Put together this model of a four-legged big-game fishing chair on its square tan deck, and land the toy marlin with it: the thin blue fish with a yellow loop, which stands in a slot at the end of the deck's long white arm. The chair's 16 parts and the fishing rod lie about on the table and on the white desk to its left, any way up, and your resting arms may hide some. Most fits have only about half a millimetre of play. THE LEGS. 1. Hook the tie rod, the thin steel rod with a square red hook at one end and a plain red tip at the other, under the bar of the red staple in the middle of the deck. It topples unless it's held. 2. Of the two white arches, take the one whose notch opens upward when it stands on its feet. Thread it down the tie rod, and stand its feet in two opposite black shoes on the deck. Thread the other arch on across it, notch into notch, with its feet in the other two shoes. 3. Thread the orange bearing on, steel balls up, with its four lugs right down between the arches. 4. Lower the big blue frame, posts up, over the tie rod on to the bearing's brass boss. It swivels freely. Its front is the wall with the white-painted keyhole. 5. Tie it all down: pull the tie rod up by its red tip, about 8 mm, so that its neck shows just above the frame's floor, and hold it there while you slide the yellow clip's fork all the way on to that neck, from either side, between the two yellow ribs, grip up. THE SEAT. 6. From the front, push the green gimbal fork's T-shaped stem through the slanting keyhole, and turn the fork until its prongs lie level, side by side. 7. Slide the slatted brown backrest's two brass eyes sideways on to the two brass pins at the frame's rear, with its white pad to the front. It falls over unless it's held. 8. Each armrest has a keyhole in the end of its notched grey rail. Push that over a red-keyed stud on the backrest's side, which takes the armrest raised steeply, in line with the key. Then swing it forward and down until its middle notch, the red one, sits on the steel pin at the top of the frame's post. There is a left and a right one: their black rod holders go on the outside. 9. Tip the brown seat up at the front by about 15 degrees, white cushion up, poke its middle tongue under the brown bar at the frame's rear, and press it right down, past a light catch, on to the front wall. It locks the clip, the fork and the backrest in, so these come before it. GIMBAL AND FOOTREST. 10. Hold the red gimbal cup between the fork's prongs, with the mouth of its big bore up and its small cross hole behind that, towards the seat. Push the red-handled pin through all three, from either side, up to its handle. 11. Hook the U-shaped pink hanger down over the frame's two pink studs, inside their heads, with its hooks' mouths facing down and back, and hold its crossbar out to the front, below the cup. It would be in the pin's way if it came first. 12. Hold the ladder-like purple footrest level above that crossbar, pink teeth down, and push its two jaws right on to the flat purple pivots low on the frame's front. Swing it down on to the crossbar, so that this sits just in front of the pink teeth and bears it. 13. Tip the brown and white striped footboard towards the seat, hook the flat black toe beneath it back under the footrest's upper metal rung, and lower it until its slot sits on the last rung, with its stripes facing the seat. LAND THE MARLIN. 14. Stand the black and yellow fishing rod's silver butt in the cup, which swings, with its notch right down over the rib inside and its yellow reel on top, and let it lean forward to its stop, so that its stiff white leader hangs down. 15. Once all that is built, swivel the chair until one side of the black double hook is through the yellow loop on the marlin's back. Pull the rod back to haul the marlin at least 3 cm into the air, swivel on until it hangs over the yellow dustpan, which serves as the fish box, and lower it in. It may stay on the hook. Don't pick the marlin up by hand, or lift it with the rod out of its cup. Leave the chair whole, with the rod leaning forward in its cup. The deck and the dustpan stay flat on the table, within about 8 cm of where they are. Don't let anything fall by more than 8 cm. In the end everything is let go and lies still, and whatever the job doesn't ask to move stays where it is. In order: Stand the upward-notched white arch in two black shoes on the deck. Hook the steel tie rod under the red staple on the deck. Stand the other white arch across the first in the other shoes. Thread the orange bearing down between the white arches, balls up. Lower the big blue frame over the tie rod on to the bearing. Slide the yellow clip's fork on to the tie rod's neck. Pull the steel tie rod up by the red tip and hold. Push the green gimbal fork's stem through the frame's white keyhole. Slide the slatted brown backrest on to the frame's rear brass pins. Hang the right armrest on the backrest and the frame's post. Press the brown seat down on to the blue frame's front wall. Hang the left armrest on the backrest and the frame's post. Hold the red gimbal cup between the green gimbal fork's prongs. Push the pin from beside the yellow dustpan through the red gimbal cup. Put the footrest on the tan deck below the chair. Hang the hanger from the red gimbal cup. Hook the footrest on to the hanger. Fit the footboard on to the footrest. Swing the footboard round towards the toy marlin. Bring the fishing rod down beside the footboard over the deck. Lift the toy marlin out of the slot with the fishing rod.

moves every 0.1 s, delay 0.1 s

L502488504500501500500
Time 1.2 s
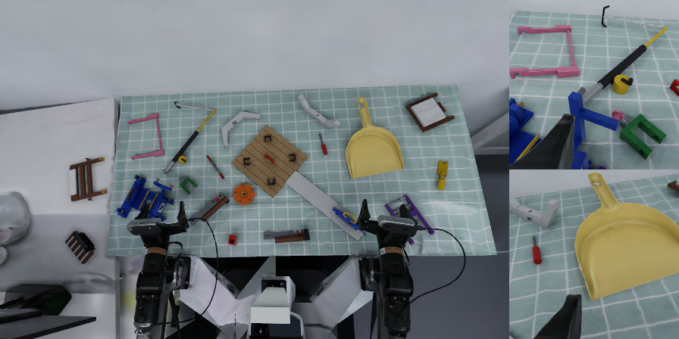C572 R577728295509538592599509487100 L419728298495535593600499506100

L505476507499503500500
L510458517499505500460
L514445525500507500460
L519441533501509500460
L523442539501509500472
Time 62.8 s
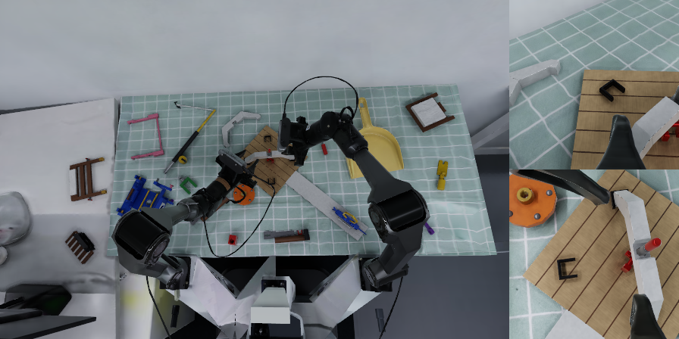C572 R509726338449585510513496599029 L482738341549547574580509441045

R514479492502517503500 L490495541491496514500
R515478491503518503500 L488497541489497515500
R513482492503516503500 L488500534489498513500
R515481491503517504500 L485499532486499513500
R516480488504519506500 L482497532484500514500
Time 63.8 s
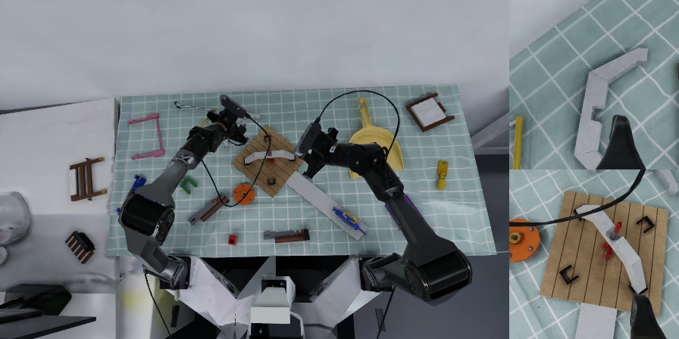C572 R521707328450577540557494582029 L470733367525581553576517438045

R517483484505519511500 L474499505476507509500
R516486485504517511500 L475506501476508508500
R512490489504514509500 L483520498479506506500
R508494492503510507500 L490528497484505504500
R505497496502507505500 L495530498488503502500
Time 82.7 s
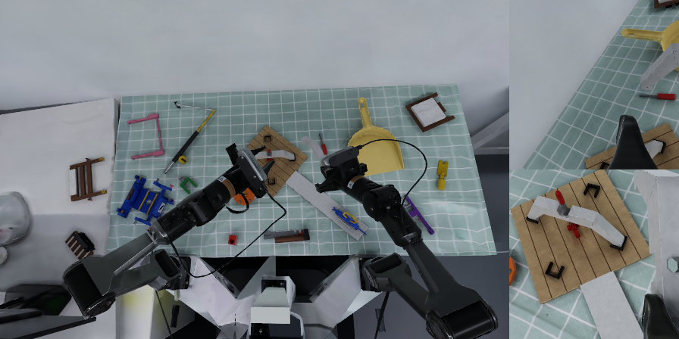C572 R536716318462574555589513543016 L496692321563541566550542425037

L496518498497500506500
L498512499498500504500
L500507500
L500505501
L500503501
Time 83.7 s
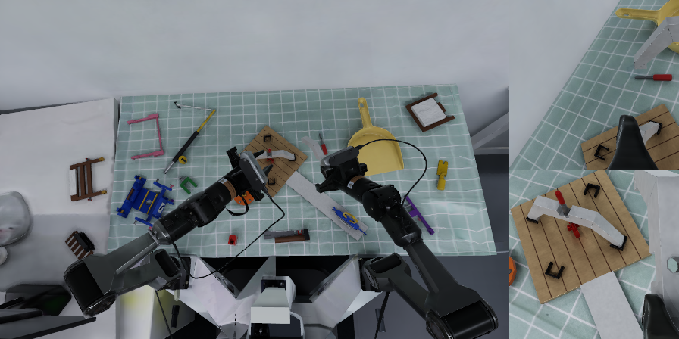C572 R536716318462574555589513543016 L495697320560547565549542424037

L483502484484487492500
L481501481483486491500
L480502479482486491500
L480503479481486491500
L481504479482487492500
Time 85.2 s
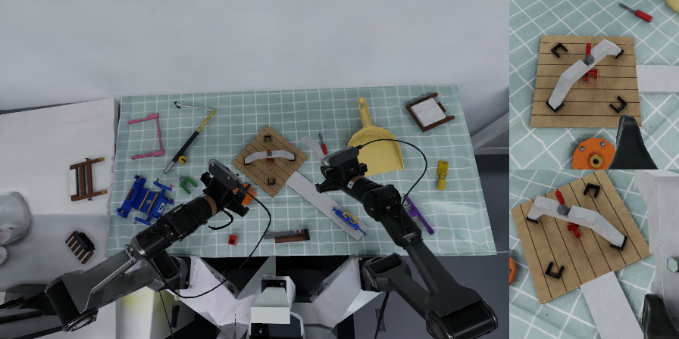C572 R536716318462574555589513543016 L479703307549569554574500433037

L492495503501507499500
R492501504496501499490 L494493503503507498500
R484502508492501498490 L494491504504506497500
R473505514488503496490 L495490504505505497500
R466508518486505495490 L496489505505504496500
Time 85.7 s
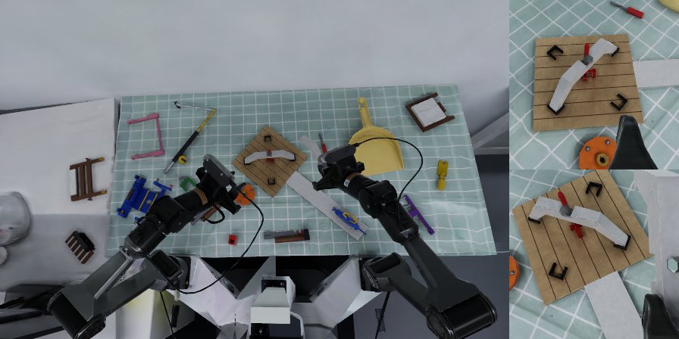C572 R533716320463577552590514542016 L477703308554568550568499427037

R474508515489505495490 L497491504504503497500
R474510515491507494490 L498492502503502498500
R470512516493509493490 L499494501503501499500
R471512516494509493490 L499495500
R469513516496510493490 L499495500
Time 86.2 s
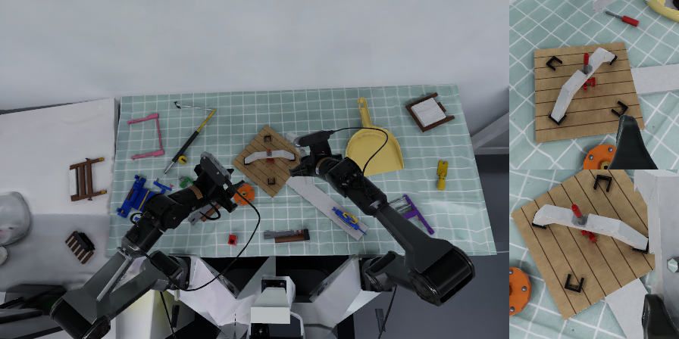C572 R519720327474586544594513530016 L476701309557565549565500424037

R468514516498511493490 L499495500
R468514515499511493490 L499496500
R468516514501511494490 L499498501
R471516512502511495490
R474515510503510496490
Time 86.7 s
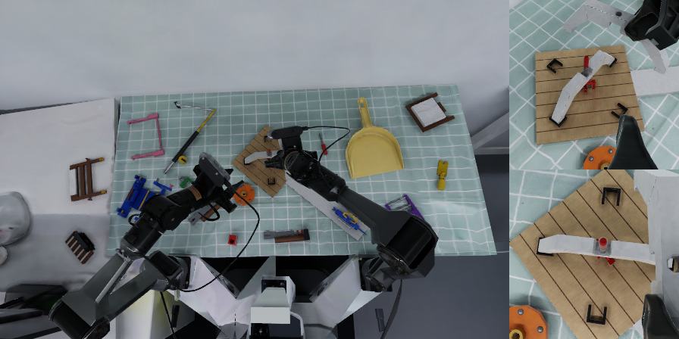C572 R506725332487588546598506517016 L476700309558564550565500424037

R479513508503508496490
R487509506502506497490
R492509505502504497490
R494510504502503497490
R495511503501502497490
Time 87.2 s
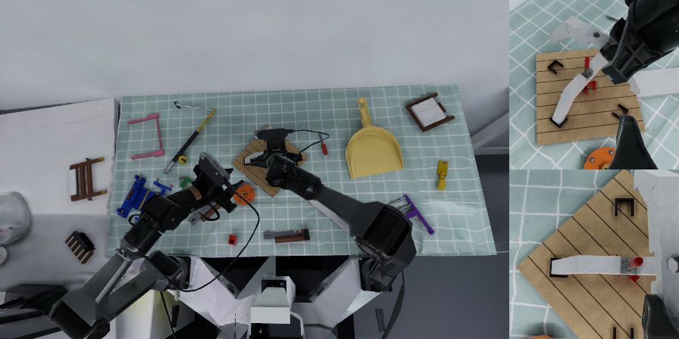C572 R500729334492587549599503509016 L476700309558564550566500425037

R495511503
R495509503501501498490
R495509503502501499490
R494508503
R495507503502501499490
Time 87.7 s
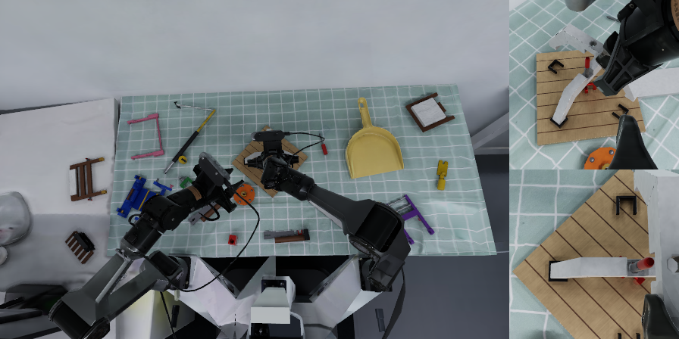C572 R498733335495586550600502507016 L476700309558564551566500425037

R497506502
R498505501
R499504501
R499503501
R499503502
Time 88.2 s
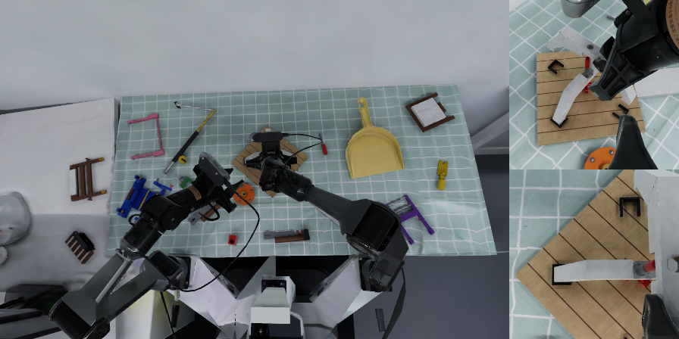C572 R497734335495586551600502506016 L476700309558564551566500425037

R499502501
hold
hold
hold
hold
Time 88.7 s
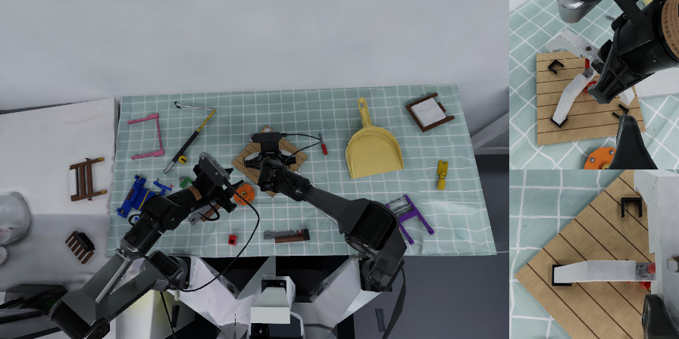C572 R497734335496586551600501507016 L476700309558564551566500425037

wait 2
R501503500
R501506501499500499490
R501508501
R502510501
R501507501
R501504501
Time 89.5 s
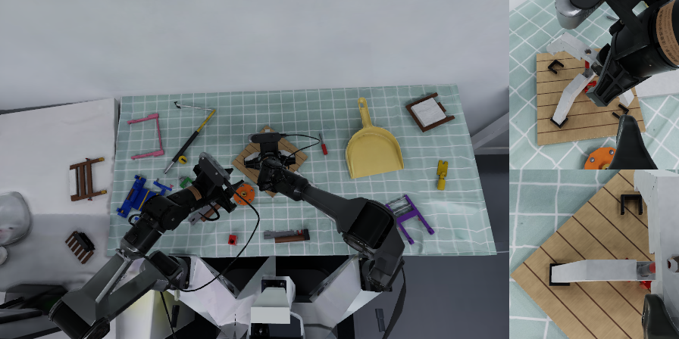C572 R497736335497586551600500507016 L476700309558564551566500425037

R501503501
R501502501
R500502500
R500502500
hold
R501502500
R501502500
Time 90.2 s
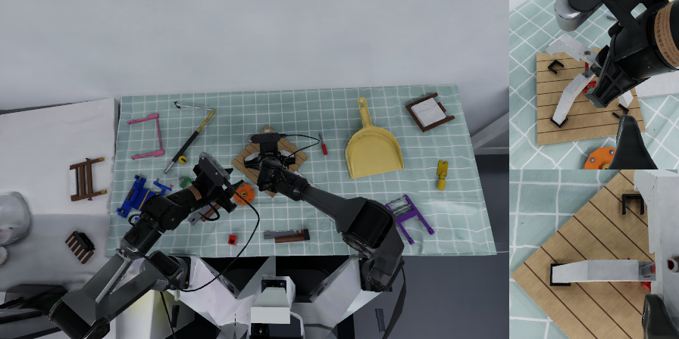C572 R497737335496586551600500507016 L476700309558564551566500425037

hold
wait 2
R502500501499501500490
R502499502
R502499502
hold
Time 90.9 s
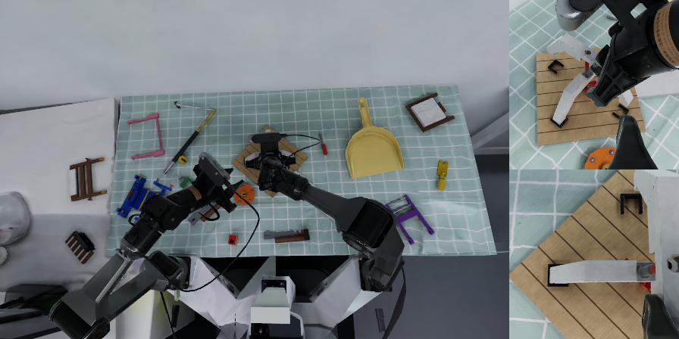C572 R497737336497586550600500507016 L476700309558564551566500425037

hold
hold
hold
hold
hold
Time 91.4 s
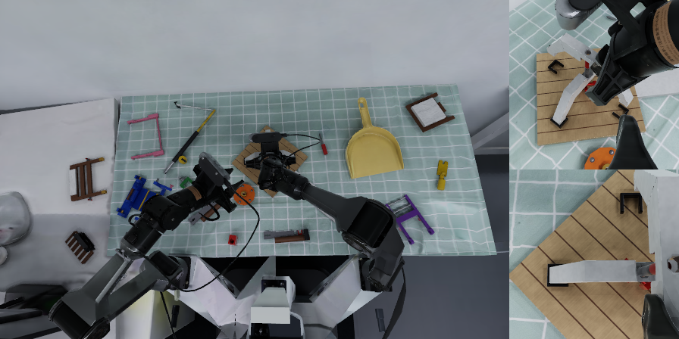C572 R497737336496587550600500507016 L476700309558564551566500425037

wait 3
R500501500
R500503500
R500504501
R500504501
R501504500
R501502500
